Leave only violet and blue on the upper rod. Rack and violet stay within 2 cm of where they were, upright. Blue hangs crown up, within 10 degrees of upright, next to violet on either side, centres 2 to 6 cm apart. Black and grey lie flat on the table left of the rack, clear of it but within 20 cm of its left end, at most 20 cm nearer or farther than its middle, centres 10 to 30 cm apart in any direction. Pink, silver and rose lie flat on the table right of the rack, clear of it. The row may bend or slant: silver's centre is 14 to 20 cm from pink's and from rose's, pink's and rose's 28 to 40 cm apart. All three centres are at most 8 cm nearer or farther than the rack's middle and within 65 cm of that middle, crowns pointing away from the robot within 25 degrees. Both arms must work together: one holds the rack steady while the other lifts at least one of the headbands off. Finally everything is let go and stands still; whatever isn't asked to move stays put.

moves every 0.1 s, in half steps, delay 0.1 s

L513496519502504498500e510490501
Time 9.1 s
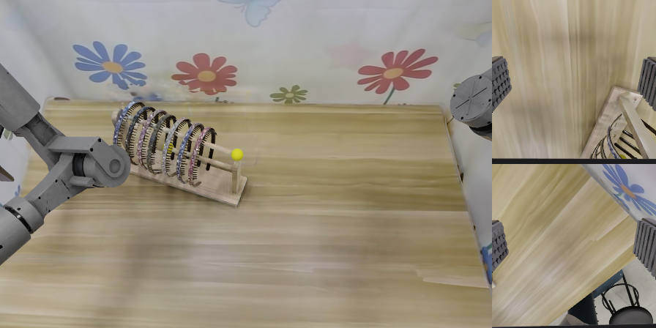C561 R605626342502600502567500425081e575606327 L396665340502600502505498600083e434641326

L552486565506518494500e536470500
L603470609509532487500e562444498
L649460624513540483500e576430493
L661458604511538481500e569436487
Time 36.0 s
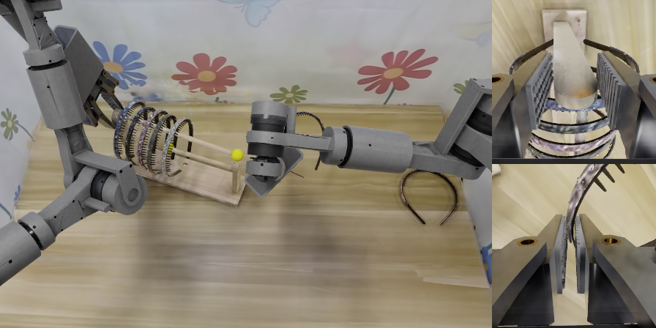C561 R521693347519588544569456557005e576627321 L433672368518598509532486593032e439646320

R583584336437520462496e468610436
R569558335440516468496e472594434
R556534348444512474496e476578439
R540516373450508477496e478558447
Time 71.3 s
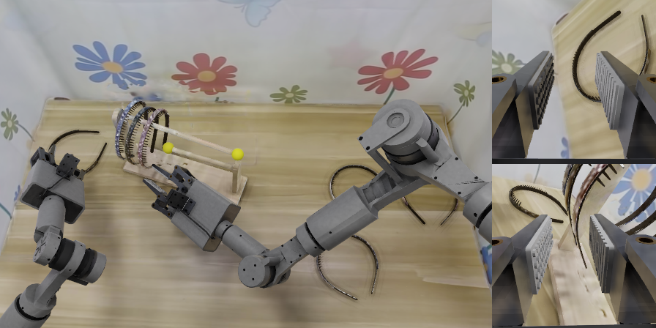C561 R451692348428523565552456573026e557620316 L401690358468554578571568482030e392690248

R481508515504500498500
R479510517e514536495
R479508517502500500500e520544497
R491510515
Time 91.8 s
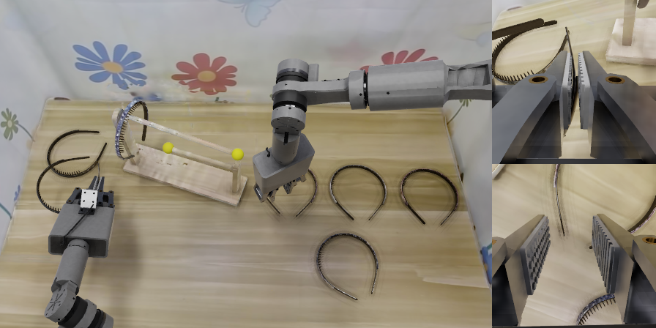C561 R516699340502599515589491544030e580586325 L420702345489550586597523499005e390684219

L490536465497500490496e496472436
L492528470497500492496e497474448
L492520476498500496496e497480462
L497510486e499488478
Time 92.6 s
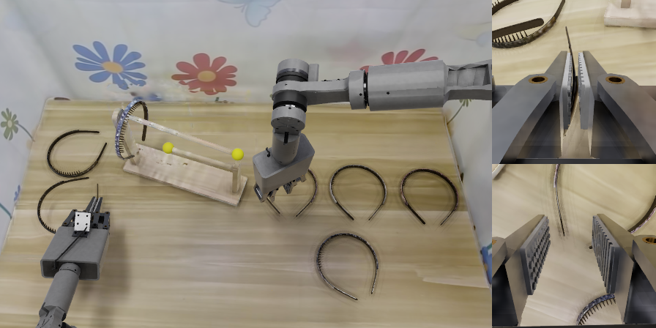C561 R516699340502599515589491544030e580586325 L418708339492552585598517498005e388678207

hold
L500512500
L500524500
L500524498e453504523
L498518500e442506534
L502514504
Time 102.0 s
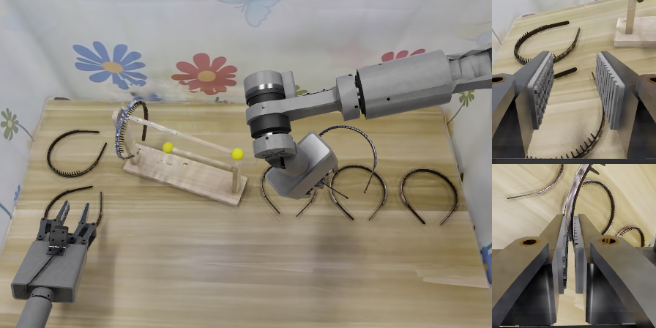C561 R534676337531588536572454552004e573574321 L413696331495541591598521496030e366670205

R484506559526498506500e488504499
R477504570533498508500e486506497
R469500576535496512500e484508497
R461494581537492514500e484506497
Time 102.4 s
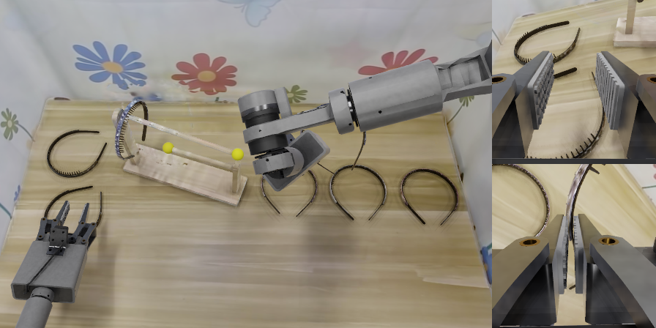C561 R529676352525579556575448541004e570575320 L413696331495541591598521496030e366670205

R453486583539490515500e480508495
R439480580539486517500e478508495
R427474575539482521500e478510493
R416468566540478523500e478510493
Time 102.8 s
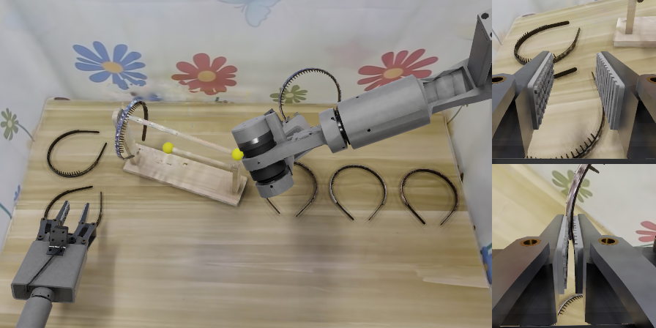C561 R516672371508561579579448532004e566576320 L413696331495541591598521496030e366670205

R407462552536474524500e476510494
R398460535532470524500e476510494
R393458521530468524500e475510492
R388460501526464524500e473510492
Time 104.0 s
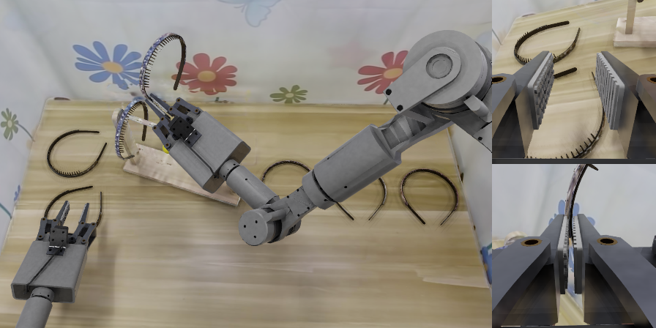C561 R453652361428510568561464570003e553582315 L413696331495541591598521496030e366670205

R461500450502478504500e490504495
R474502464500484502500e494504496
R485502479500492502500e496502498
R495502492e498502498
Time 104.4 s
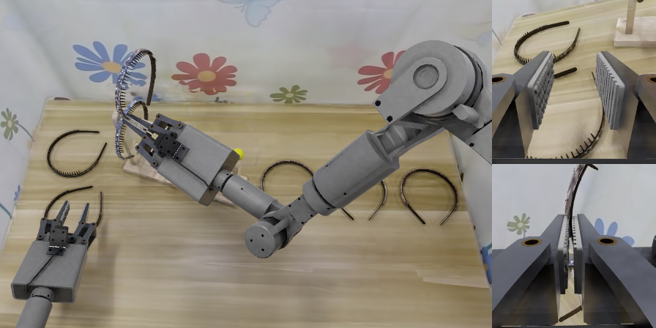C561 R447652353420507559553465577003e551582314 L413696331495541591598521496030e366670205

hold
hold
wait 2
R500512500500500498500
R502524500
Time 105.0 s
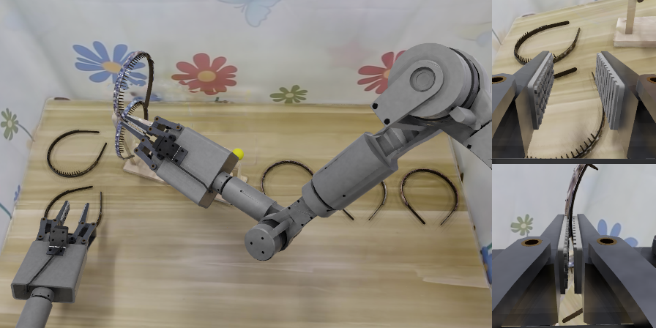C561 R447653353420508559553465577003e551584315 L413696331495541591598521496030e366670205

R502528500498500498500e523536519
R502530500498498496500e532540524
R504530504
R504530502498500498500
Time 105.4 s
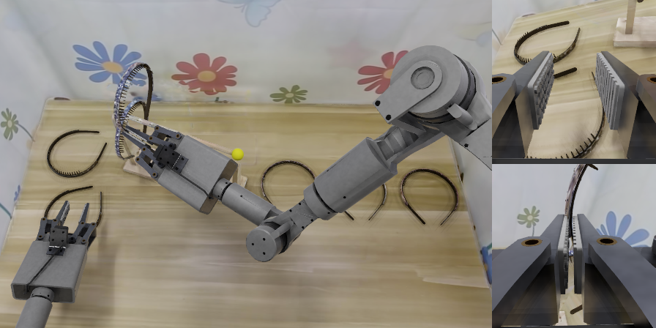C561 R447660352419510558552464578003e554590317 L413696331495541591598521496030e366670205

R502530498
R502524500498500498500e525536514
R500526498e531544518
R502530502
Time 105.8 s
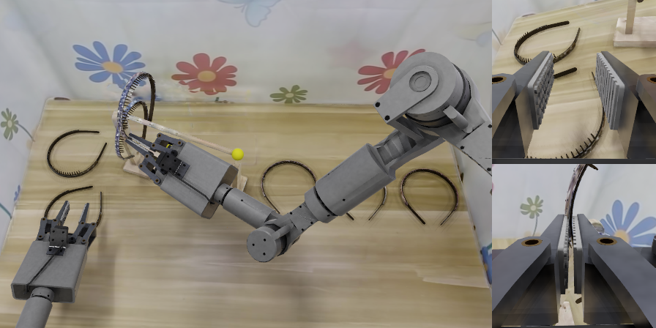C561 R446665351419511557551465579003e556596319 L413696331495541591598521496030e366670205

R502532500
R500530498
R500530498e520548507
R498530500e527552508
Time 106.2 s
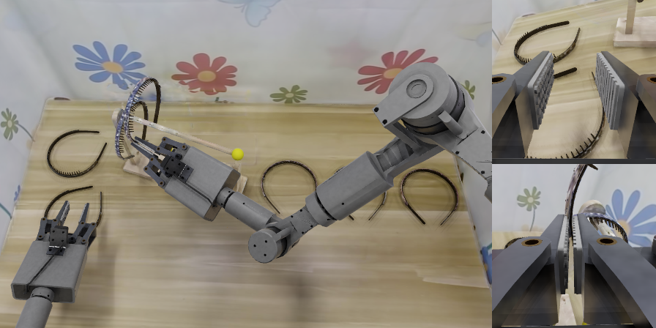C561 R447670352419511558551464578003e558602319 L413696331495541591598521496030e366670205

R500526500
R500524500
R500528498
R498530498e518548501
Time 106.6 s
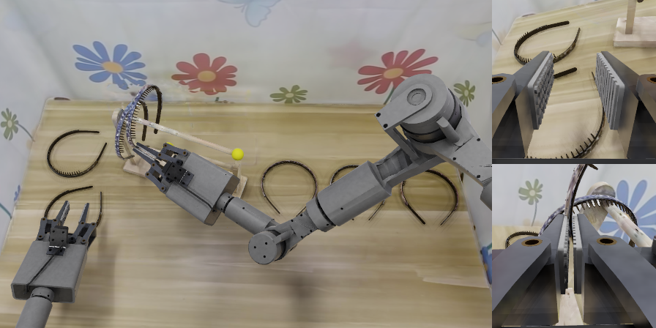C561 R447676352419511558551464578003e561612320 L413696331495541591598521496030e366670205

R498530496e524552500
R502530500
R500532500
R498524498
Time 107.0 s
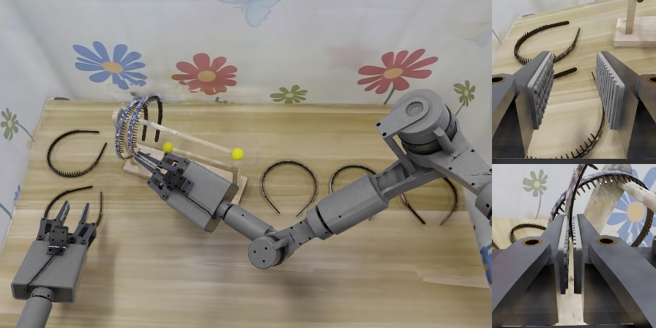C561 R447682352420511558552464578003e563620319 L413696331495541591598521496030e366670205

R498524498e516540495
R498526500e522548493
R500532502
R500532502
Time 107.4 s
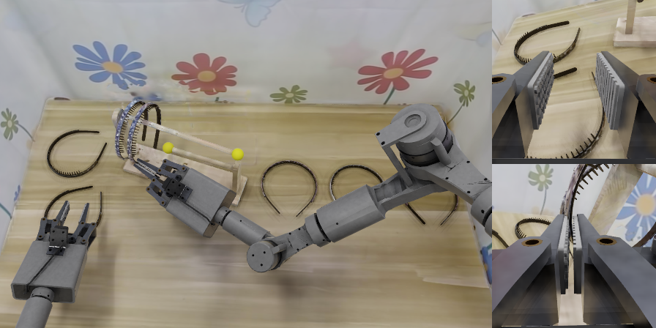C561 R446688352419511558551464578003e565627317 L413696331495541591598521496030e366670205

R498530502
R498518500e514530493
R500506500500500500530e516522497
R502500502498502500530
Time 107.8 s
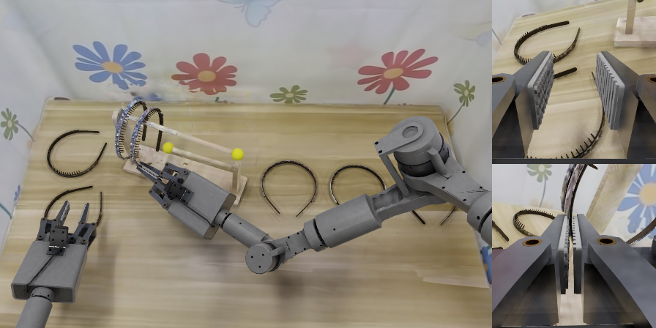C561 R445691350419511557550465579007e566632316 L413696331495541591598521496030e366670205

R502500502500500498525
R500500498500500500508
R500500500
hold
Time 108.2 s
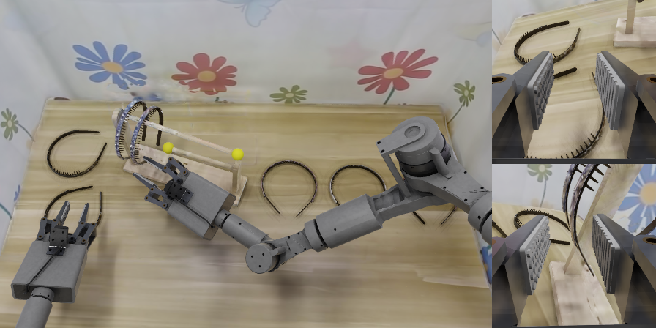C561 R445691351419512558551465578030e567632316 L413696331495541591598521496030e366670205

hold
R515488489
R531476478
R546462469
R558454460e554480525
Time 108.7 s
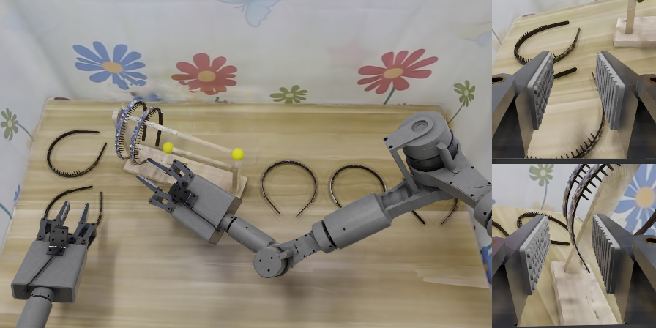C561 R449688347419511558551465579030e569631318 L413696331495541591598521496030e366670205

R534472476e539494513
R510494495
hold
hold
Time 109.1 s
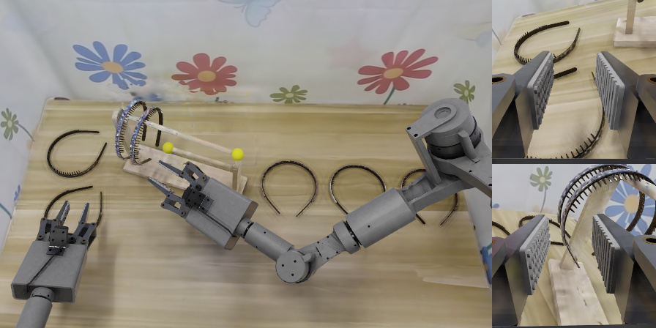C561 R455683344419511558551464578030e575629320 L413696331495541591598521496030e366670205

hold
R496510502502502496500
R492522503501504492500
R486526501499504490500
R486526501499504492500
R490516501502502494500e495520490
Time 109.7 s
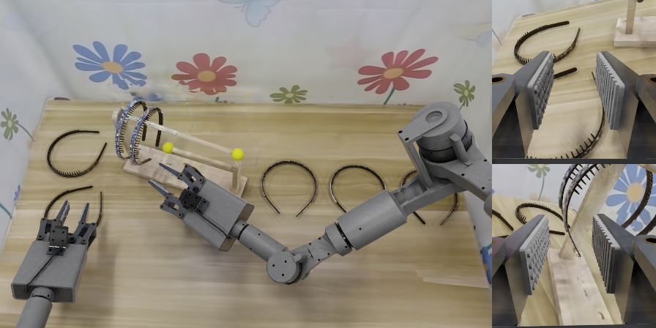C561 R454688345422516561551461576030e572630319 L413696331495541591598521496030e366670205

R486512507502502494496e497516492
R483510517500504494500
R479508519499504492500
R479506515501504492500
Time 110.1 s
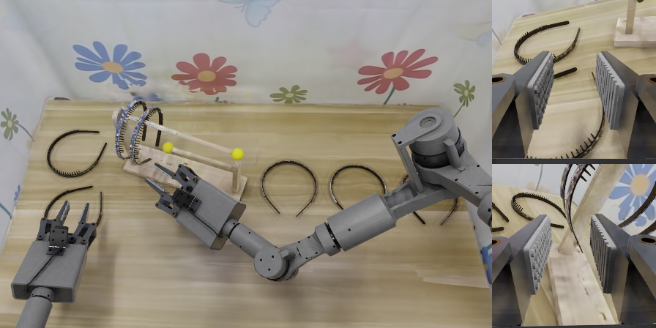C561 R451691348424520562551458575026e569631318 L413696331495541591598521496030e366670205

R481504515502504494500e487510491
R487504509e497516492
R491506511500502498500
R487506511
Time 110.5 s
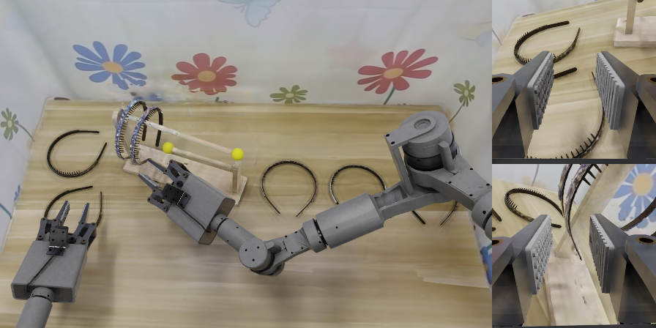C561 R448692350426522564551456574026e567632316 L413696331495541591598521496030e366670205

R487504511
R489504511e504518494
R489504509e508522493
R493506509
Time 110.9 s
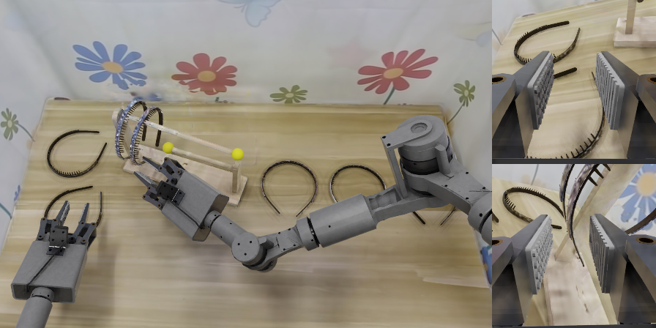C561 R445693352426523564550456574026e566634315 L413696331495541591598521496030e366670205

R493502509
R492502507
R494502504
R494502504e506518494
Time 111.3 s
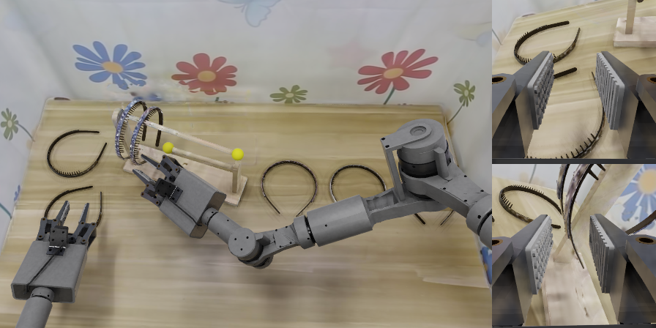C561 R444693354427523564551455574026e565635314 L413696331495541591598521496030e366670205

R494502504e508520493
R496506504
R496504504
R498500502500500498474
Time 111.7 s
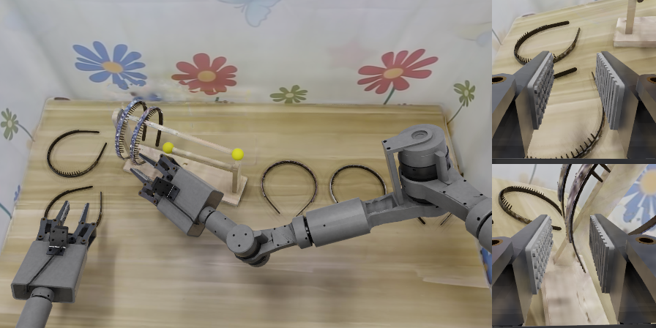C561 R443694355427523564551455574026e566637314 L413696331495541591598521496030e366670205

R500500500500500498474
R500498500500500500484e504508498
Re506510498
hold
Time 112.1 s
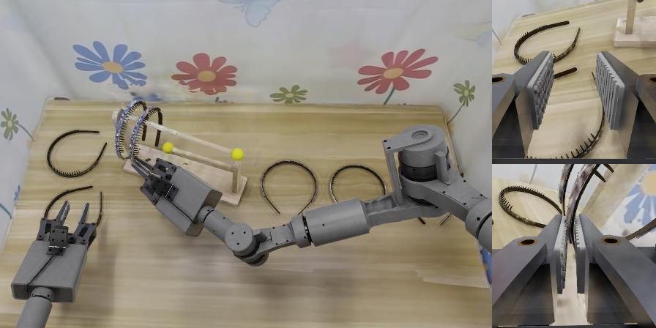C561 R442694354426523564550455574005e566638313 L413696331495541591598521496030e366670205

hold
R500494500496500502496
R498486498492500503496
R498486496488500503496
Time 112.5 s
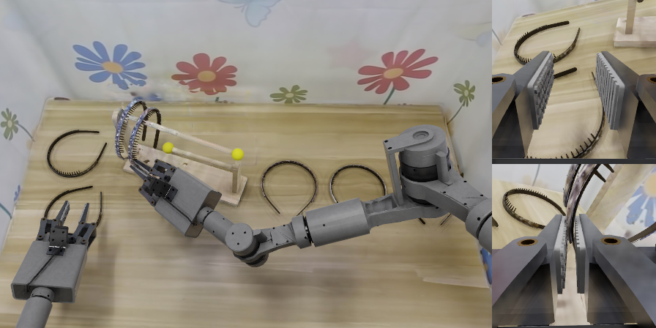C561 R442693354426524563550457575005e566638313 L413696331495541591598521496030e366670205

R498488496488500505496
R500494498494500504496e512506501
Re508510499
hold
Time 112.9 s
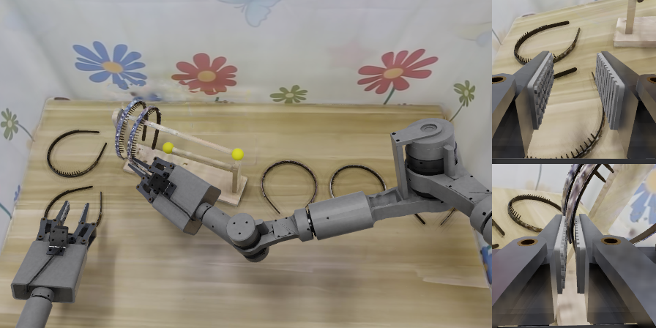C561 R441691353426526562552464577005e567636315 L413696331495541591598521496030e366670205

hold
hold
R500502502
R500506502
R502506502500500500528
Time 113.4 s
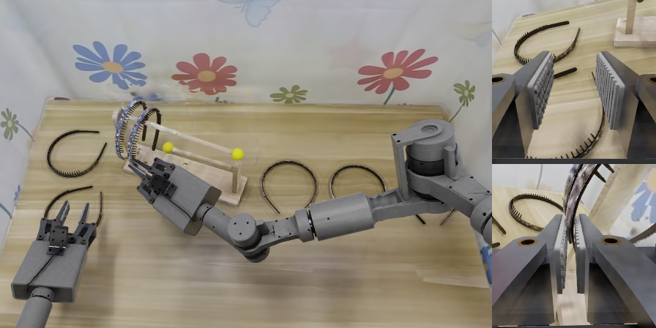C561 R441692353425526562551463578005e568637315 L413696331495541591598521496030e366670205

R500502500500500500528
R500500500500500500525
R500500500500500500509
hold
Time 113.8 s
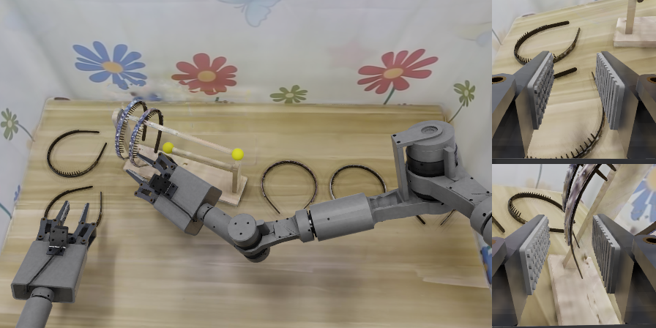C561 R442692353425526562551463578030e568637315 L413696331495541591598521496030e366670205

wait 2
R513488489
R526476476
R544462463
R557452452
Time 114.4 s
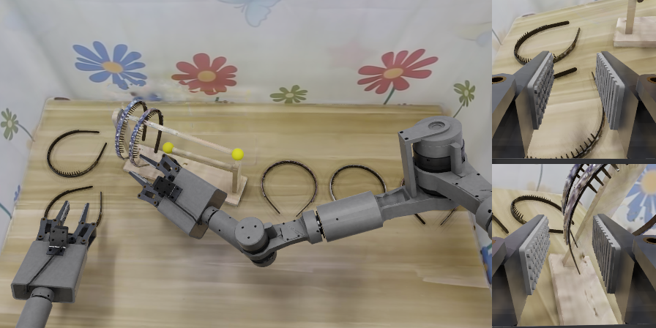C561 R447687348426525562552464577030e571635316 L413696331495541591598521496030e366670205

R534470472
R510492493
hold
hold
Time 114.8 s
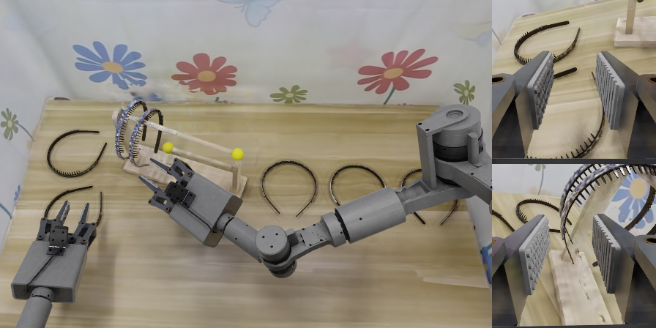C561 R451683345425525562552463577030e576633319 L413696331495541591598521496030e366670205

hold
hold
hold
hold
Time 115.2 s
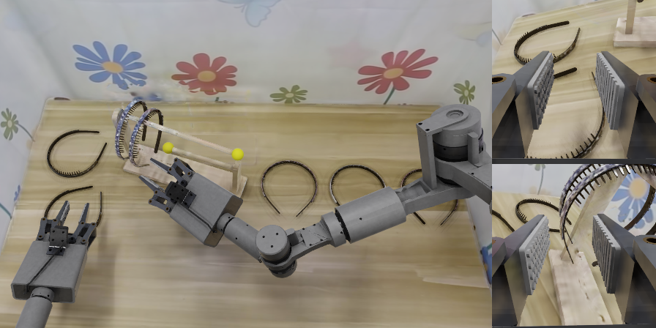C561 R451683345425525562552463577030e576633319 L413696331495541591598521496030e366670205

hold
hold
hold
hold
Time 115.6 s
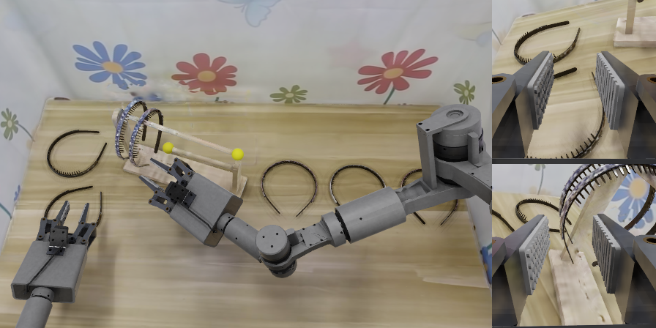C561 R451683345425525562552463577030e576633319 L413696331495541591598521496030e366670205

hold
hold
hold
hold
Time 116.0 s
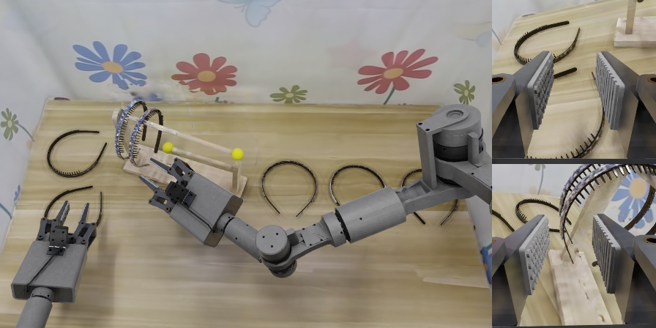C561 R451683345425525562552463577030e576633319 L413696331495541591598521496030e366670205

done
